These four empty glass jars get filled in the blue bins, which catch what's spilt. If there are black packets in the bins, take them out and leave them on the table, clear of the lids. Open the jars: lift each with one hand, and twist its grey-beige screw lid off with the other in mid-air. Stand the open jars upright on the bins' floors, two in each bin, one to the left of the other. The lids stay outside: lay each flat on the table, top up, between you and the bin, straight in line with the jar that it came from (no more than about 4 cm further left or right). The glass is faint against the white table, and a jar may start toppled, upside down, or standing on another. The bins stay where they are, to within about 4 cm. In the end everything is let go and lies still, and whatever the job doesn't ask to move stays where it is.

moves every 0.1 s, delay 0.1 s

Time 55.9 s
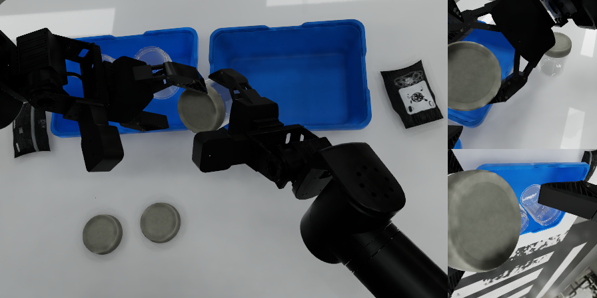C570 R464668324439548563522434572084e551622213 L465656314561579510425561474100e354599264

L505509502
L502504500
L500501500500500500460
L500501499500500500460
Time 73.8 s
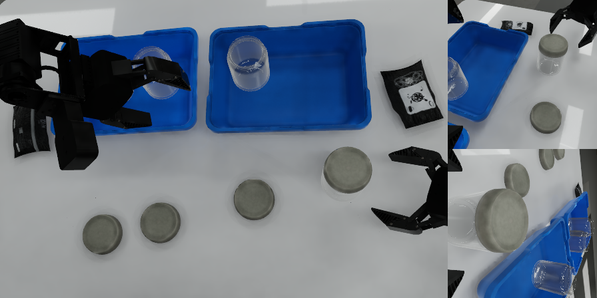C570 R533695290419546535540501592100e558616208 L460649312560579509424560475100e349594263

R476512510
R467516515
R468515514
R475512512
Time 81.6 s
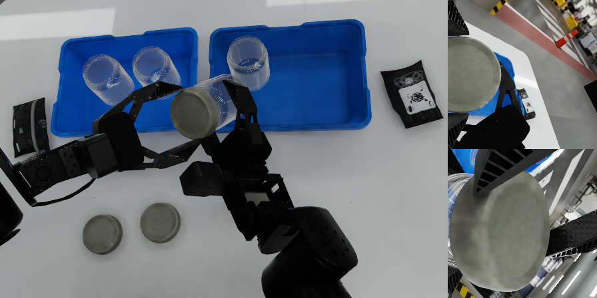C570 R466667327462515591567436538084e531631196 L465653312579540546523551417082e345615234

R538510525487506511490 L520513492488493505490
R554507533482508515490 L534521487484493507490
R560506535479509518490 L540527486482493508490
R563503537479511518490 L543530480483496508490
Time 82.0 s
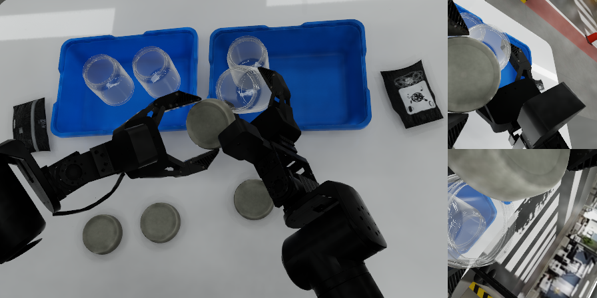C570 R479674335465527589577455544084e532632199 L470659309570554546527539412082e353621236

R561504537480511518490 L540533478484498509490
R550510532483508515490 L537536472485503510490
R543518528487507512490 L537535467486506509490
R526531520491504508490 L533538462488510509490
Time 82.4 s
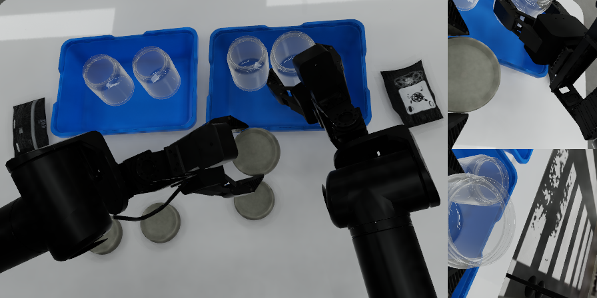C570 R501678348468545583590489541084e533632211 L487673300561572533526520406082e376628244

R515539515494503505490 L533538457490513509490
R504542509497501503490 L528539457491515509490
R499540506 L526538457492516508490
R498529503 L519539468494513506490
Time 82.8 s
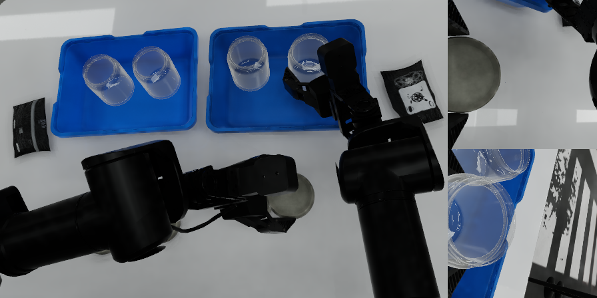C570 R509695354467550580593500538084e530632221 L501689281555583508505506400082e392627250

R499520501 L515538475496510505490
R499508502 L506537488498505504490
R499503501e506497504 L503534495499503502490
R499502500500500500517e508497502 L499531499
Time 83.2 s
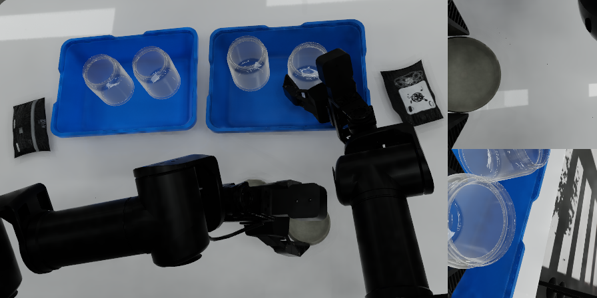C570 R508701355467550580593500537084e528631225 L507703273551586497493501400082e400627251

R500502499500499499517 L499527499
R500502499499500500515 L499519499
R501501500499500500509 L499514499
L500507499
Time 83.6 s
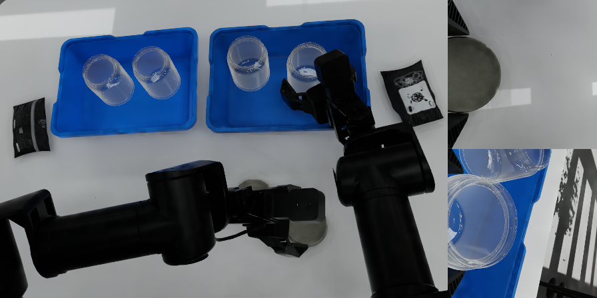C570 R508702355467550580593500538099e529631225 L507713272550586496493500400082e402627250

L500504500
L501501500500500500518
L500501500500500500518
L501501499500500500517
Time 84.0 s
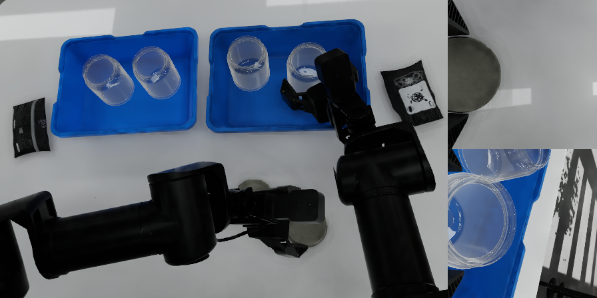C570 R508702355467550580593500538100e529631226 L507714272550586496493500400086e402627249

L500501500500500500510
hold
hold
hold
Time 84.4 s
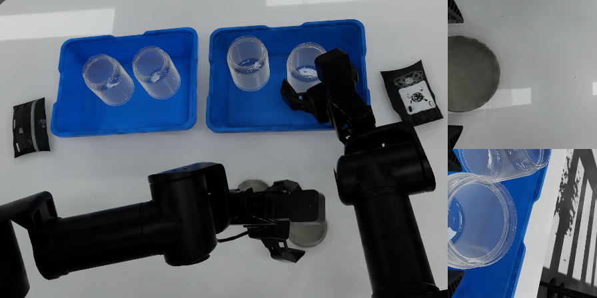C570 R508702355467550580593500538100e530631226 L507714272550586496493500400100e403627249

hold
L499492500
L498484500
L496465501
L494451501
L486447505502496497500
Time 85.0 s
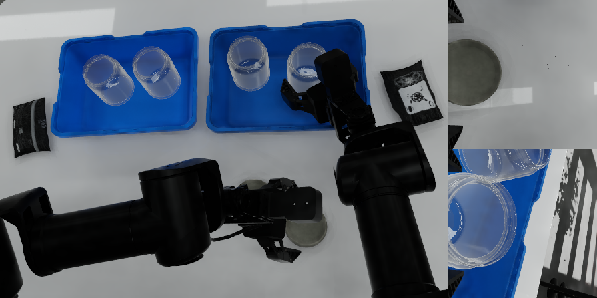C570 R508702355467550580593500538100e530631226 L505708272549587496493499400100e400627250

L477451507502493496500
R502494496 L459464510503488495500
R503488492 L451469514505484493500
R508476483e520497474 L440478513504481493500
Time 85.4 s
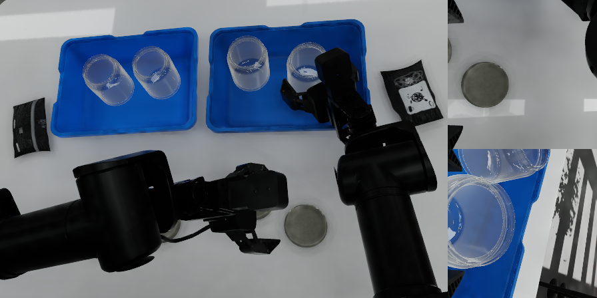C570 R508701354467550580593500538100e530631225 L495690276553585505503503400100e387628249

R511467476e525495466 L440478514504480491500
R512462472 L437480514505479491500
R510461471 L436480514505479492500
R512463470 L436480514504479493500
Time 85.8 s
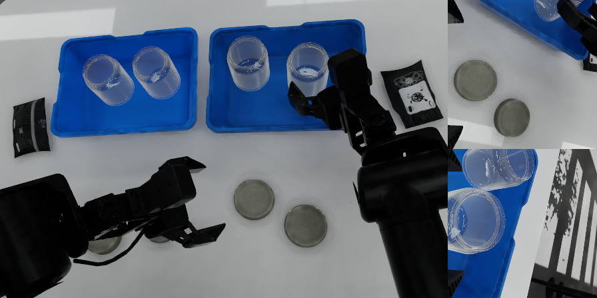C570 R512687345467551580592501538100e539629212 L467680283557576530536509407100e362628226

R513464470 L435480516504479493500
R514466464501504500500 L435481516505479492500
R515466458501506500500 L433482516505479493500
R514469447501509500500 L432483515504479494500
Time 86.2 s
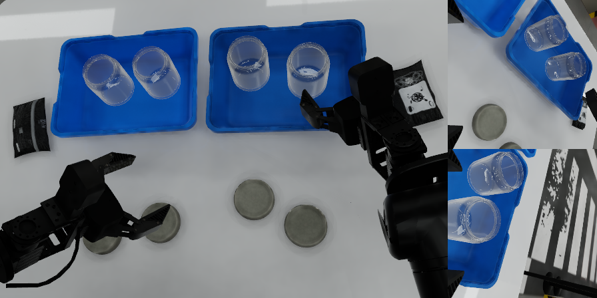C570 R517673332469550581594501535100e545624196 L441672290554567552562510422100e348620202

R517468443501511500500 L432482517505479494500
R515471441501512501500 L432483516505478493500
R516472444501512500500 L432484515505478493500
R512478454501510500500 L431484515504479494500
